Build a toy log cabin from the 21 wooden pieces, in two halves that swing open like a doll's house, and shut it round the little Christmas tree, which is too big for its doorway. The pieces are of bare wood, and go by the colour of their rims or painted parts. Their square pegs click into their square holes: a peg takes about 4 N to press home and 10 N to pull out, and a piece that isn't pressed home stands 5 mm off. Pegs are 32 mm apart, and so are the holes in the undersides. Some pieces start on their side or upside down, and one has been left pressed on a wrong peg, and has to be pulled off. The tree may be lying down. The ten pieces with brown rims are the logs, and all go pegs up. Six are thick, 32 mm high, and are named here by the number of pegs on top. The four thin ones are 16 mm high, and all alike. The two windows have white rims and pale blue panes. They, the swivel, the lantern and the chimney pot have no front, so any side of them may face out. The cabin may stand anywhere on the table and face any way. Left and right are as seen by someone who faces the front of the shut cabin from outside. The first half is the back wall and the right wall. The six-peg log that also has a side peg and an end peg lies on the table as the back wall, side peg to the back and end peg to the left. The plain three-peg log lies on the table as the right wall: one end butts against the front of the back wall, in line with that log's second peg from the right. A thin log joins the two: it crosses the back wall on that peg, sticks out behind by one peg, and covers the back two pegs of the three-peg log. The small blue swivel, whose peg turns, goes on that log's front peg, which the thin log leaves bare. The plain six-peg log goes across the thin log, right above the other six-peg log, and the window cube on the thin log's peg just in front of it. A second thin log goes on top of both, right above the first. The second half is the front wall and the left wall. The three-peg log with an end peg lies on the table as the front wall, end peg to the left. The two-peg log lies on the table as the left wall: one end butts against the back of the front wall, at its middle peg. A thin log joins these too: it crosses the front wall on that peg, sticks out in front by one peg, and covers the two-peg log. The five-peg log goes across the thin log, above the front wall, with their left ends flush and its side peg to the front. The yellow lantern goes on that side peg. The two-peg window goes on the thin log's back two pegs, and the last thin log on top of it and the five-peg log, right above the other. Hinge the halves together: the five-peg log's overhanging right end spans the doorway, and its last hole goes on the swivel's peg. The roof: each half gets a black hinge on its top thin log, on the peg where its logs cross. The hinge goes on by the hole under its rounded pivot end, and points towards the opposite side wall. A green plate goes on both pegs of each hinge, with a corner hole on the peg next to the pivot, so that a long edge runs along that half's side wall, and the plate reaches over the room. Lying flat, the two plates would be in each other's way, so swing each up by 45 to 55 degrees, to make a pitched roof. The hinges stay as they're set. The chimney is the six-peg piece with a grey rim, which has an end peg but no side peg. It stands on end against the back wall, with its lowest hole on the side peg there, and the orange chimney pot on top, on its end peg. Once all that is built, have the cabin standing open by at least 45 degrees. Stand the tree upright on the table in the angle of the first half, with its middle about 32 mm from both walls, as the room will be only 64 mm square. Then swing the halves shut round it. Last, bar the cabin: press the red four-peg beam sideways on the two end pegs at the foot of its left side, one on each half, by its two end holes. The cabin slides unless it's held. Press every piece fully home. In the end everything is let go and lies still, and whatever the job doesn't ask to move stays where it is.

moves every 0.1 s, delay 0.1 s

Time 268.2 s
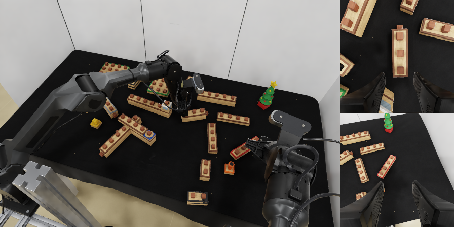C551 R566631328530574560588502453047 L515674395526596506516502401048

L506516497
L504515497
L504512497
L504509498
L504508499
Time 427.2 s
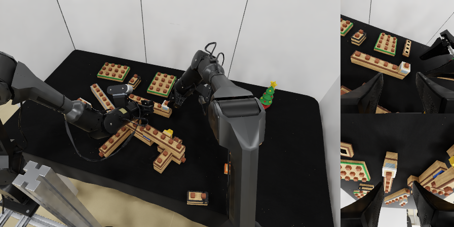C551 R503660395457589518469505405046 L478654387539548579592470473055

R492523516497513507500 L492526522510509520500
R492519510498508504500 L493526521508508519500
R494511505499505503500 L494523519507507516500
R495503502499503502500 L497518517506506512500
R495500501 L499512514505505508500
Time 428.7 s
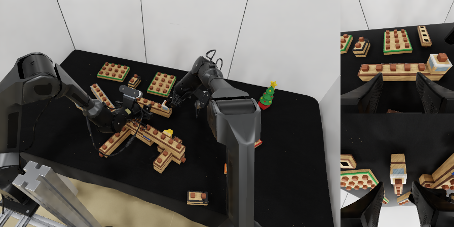C551 R502666399455587521458500409046 L475671401534550580591504459055

L505498502
L504498502
L504497502
L503498502
L502499501
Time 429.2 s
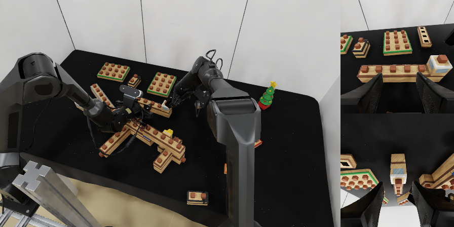C551 R502666399455587521458500409046 L476670401535549580591503459055

hold
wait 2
L504504507
L507506512
L508508514
L505507511
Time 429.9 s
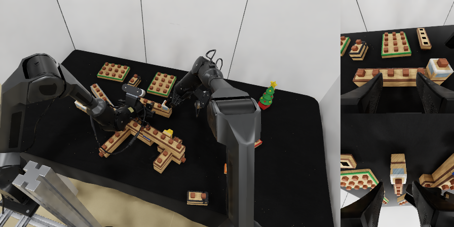C551 R502666399455587521458500409046 L478672405535549580591503459055

L504507508
L504506506
L504506506
L504506506
L503505505
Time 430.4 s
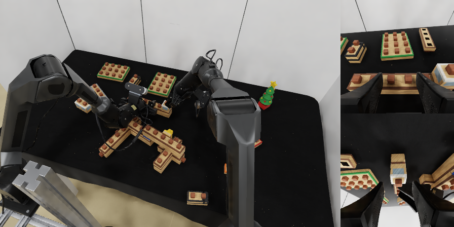C551 R502666399455587521458500409046 L479674408535549580591503459055

L503505504
L502505504
L501503502
L501502500
hold
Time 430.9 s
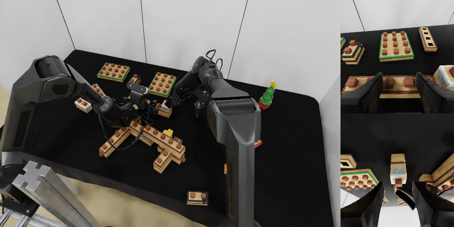C551 R502666399455587521458500409046 L480675410535549580591503459055

hold
hold
hold
L500501500499500499460
L500500500499500499460
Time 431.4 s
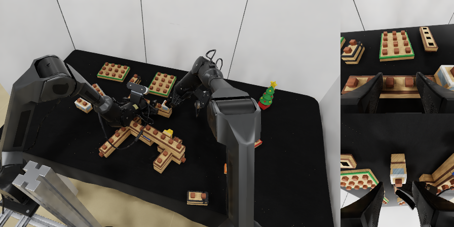C551 R502666399455587521458500409046 L480675410535549580591503459045

L500500500500500499460
L500500500500500499460
L500500500500500499460
hold
hold
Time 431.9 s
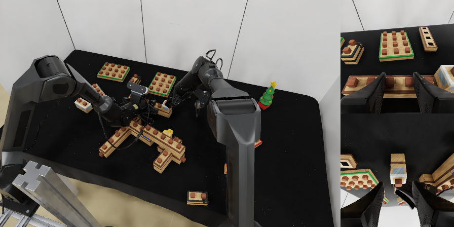C551 R502666399455587521458500409046 L480675410535549580591503458045

hold
hold
R496506501
R493511503
R492513504
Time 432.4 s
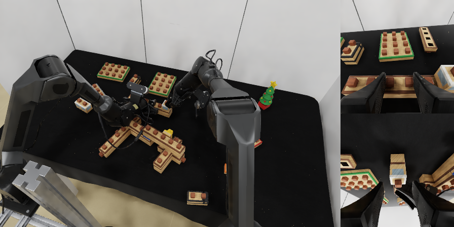C551 R501668400455587521458500409046 L480675410535549580591502459045

R493511503
R494509503
R495508503
R495508503
R495508503
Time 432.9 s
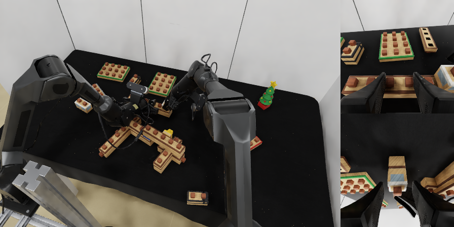C551 R499671401455587521458500409046 L480675410535549580591502459045

R497505502
R497504502
R497503502
R498503501
R499502501
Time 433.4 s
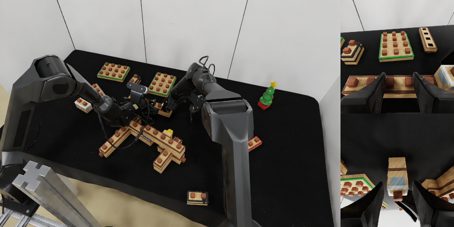C551 R498673401455587521458500409046 L480675410535549580591502459045

R499501501501500500460
R499501500501500500460
R499501500500501500468
R499501500500500500470
R499501500500500500470
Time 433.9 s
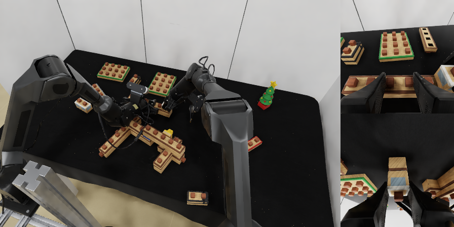C551 R498673401455587521458500409031 L480675410535549580591502459045

R499501500500500500470
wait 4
R497489505503501502490 L496514493496502505490
R495478509506502504490 L492528487492504510490
R495476511507502504490 L491531486492504511490
R494465514509503505490 L490539484491504511490
R493454518511503506490 L488550481490505513490
R494447515510503505490 L489552482491504511490
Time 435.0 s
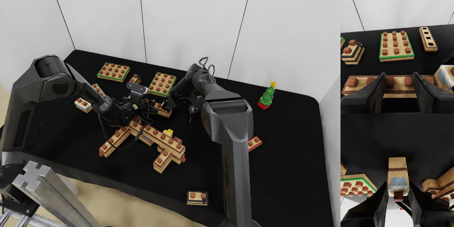C551 R497674401454586522457500410031 L480675410535548580591503459045

R495440512508502504490 L490554484491504510490
R495441510507502504490 L489553483490504510490
R494442510507502505490 L487553481488504512490
R492445508507502506490 L485553479486504514490
R491445508507502506490 L484554478485504515490
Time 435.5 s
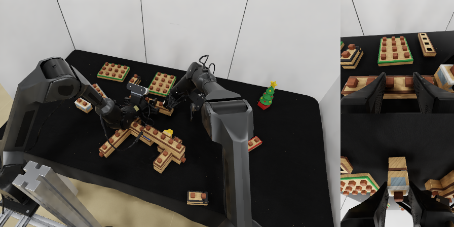C551 R499673403457587523457502410031 L481675411537542582591501458045

R491445508507502506490 L484554478485504515490
R491445508507502506490 L484554478485504515490
R492452505506501505490 L487542482487503512490
R493460502504501504490 L489532485489502511490
R493469501503501503490 L490528487490503511490
R493472501503500503490 L490531487490503512490
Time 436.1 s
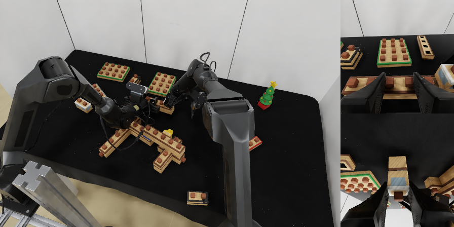C551 R500669403457587523456502410031 L482672411538542582591498459045

R493478500502500503490 L490528489491502511490
R492482499502499503490 L491524490492502510490
R493484499501499502490 L491522491493502510490
R493486498 L492520492493501509490
R494488498 L492519493494501509490
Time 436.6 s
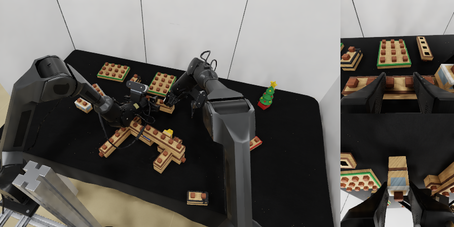C551 R499668403456587523456502410031 L482671411538542582591498459045

R494491497500499501490 L493518494494501508490
R495493497 L494516495495501507490
R495494496 L494514495495501507490
R495495496499499501490 L495514496496501507490
R495495496 L495514496496501506490
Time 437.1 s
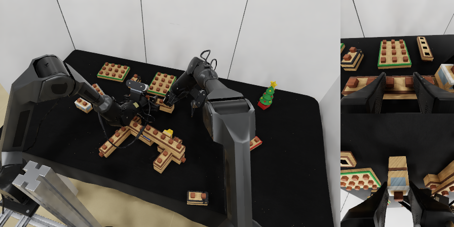C551 R499668403456587523457502410031 L482671411537543582591498459045

R495496496 L495515496496501506490
R495496496 L495516496496501506490
R495496496 L495516496496501506490
R495496496 L495516496496501506490
R496497497 L495516496496501506490
R496497497 L495516496496501506490
R496497497 L495516496496501506490
R496497496 L495516496496501507490
R496497497 L495516496496501507490
R494497500501500502490 L492527491493502510490
R493495504504501503490 L488538486490504514490
R491495508506502504490 L486548481488505517490
R490493512508502505490 L483556477486506520490
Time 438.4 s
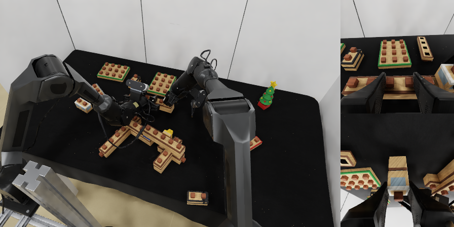C551 R499668402456587522457501410031 L481671411537545582591499459045

R491476511508501505490 L484562480487506517490
R493461511507501504490 L486568482489505515490
R493460510507502503490 L486565482489505514490
R492461510508502504490 L485558481489505515490
R490462509507502505490 L482557478488505517490
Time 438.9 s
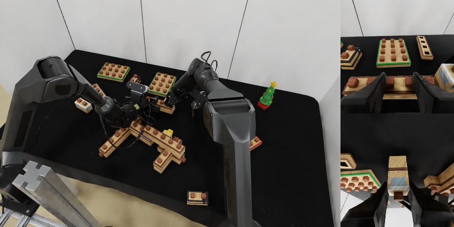C551 R500669402457587523457502410031 L482673411539542582591497459045

R489462508508501505490 L481557477487505518490
R489462508508501505490 L480558477486505518490
R489462507507501505490 L479558477486505519490
R489462507507501505490 L479560476486505519490
R489462508508501505490 L479560476486506519490
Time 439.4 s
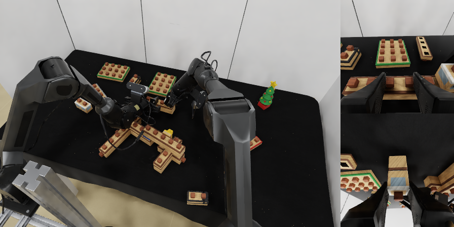C551 R500669402457587522456501410031 L483673411539541582591496459045

R490469506506501504490 L483548481488505517490
R491475504505500503490 L485538485489504515490
R492481502503500503490 L487533486490503514490
R491485502502500503490 L487537486490503515490
R492491500 L488535487490503514490
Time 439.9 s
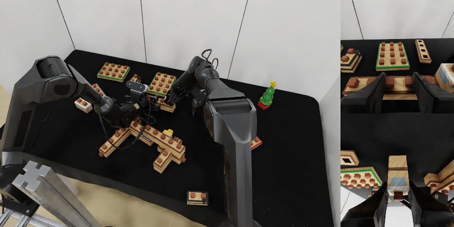C551 R500666403456587524457503410030 L483670412539539583591496459045

R492495499500500502490 L489532489490502513490
R493497498 L490529490491502512490
R493499498499499501490 L491528490491502511490
R494501498 L491527491492502510490
R494503497498499501490 L492526491492502510490
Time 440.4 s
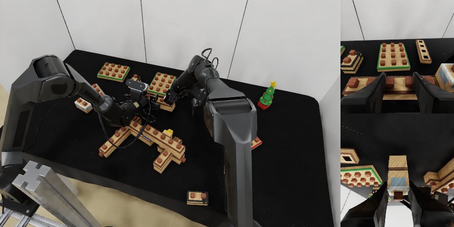C551 R500665403456586524456503410030 L482669412538540583591497459045

R495505496 L493524492493502509490
R495507496497499500490 L494522493493502508490
R495508496 L494521494494501508490
R495508496 L494522493494501508490
R495508496 L494523493494502508490
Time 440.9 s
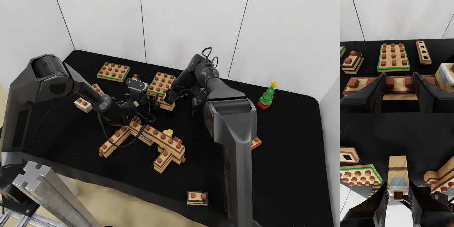C551 R500665403456586524457503410031 L482668412538541583591498460045

R495509496 L494523494493502508490
R495509496 L494524494493501508490
R496509496 L494524493493502508490
R495509496 L494524493494502508490
R495510496 L494524494494502508490
R495510496 L495524493494502508490
R493505501501500502490 L491537488491503512490
R491502505503501503490 L488551483488504515490
R490498510506502505490 L484562479486506518490
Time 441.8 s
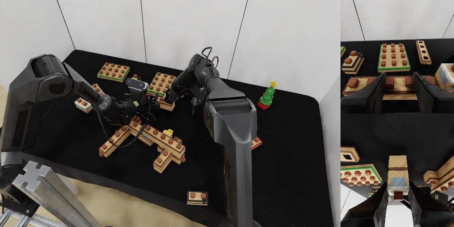C551 R499665403456586524457503410031 L482669412538541583591498459045

R488495513508502506490 L481574474483507521490
R489493513508502505490 L483569475484506520490
R491480510506502504490 L484568477485506518490
R493467507505501502490 L485568478486505516490
R493467506505501502490 L484564478487505516490
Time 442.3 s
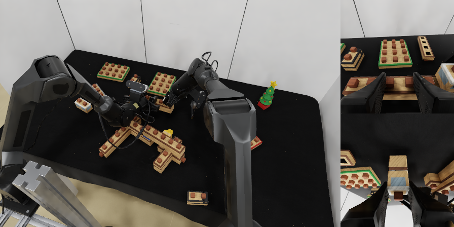C551 R499668403455586524457502410031 L482671412538542583591498459045

R493468507505501503490 L483560478487505516490
R491469506505501504490 L480561477486505519490
R490470506505501504490 L479561476485505519490
R490471505506501504490 L479561475485506520490
R490471505506501504490 L478561474485506520490
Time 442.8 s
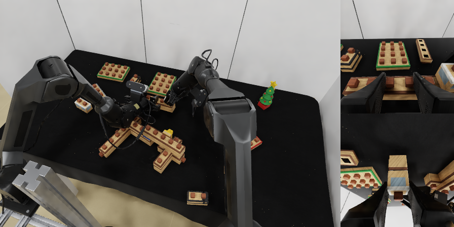C551 R500667403456587524457503410031 L483671412539540583591496459045

R490471505506501504490 L478563474485506520490
R490472505506501505490 L478564474484506521490
R490472506506501504490 L478565474484506521490
R490472506506501504490 L478565474484506521490
R490472506506501504490 L477566474484505521490
